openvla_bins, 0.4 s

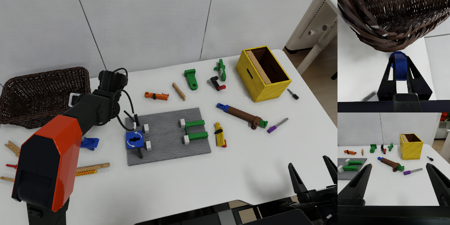R 355 130 519, -19 -87 45, 98 -15 11, 92. L -235 -39 722, -39 -14 91, 16 -98 -9, 14. Camera 671, 0 -51 -86

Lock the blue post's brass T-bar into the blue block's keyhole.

128 128 128 128 128 128 255 128 128 128 128 128 128 3
